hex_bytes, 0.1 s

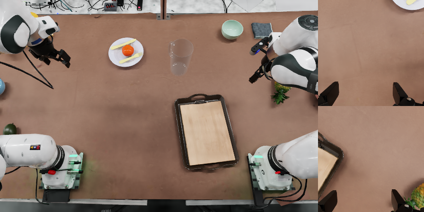R 451 784 448, 3 100 7, 77 -7 64, 89. L -456 709 470, 0 100 0, 99 0 -17, 89. Camera 1026, -1 93 36, 100 2 0

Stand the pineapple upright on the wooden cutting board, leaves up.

7B887D8137FC80B8A1000800800800800800800017
